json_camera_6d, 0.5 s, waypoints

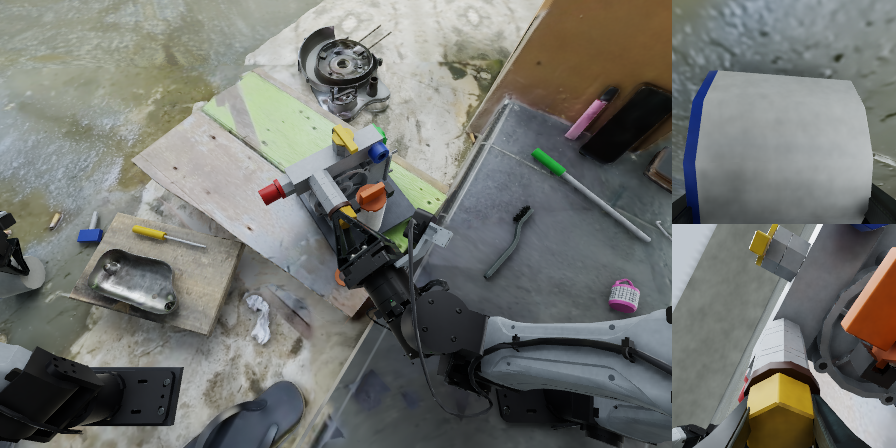R 14 -3 441, -51 -78 35, 42 12 90, 28. L -671 100 635, -2 61 79, 96 -20 18, 62. Camera 692, 0 -39 -92
{"right": {"position": [0.014, -0.003, 0.441], "rotation": [0.746, -0.608, -0.272, 0.424, 0.119, 0.898], "gripper": 0.028}, "left": {"position": [-0.671, 0.100, 0.635], "rotation": [-0.262, -0.765, 0.588, 0.965, -0.195, 0.176], "gripper": 0.062}}

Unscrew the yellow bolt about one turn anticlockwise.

{"right": {"position": [0.014, -0.003, 0.441], "rotation": [0.275, -0.530, -0.802, 0.817, -0.311, 0.486], "gripper": 0.000}, "left": {"position": [-0.670, 0.097, 0.636], "rotation": [-0.257, -0.772, 0.582, 0.966, -0.191, 0.173], "gripper": 0.098}}
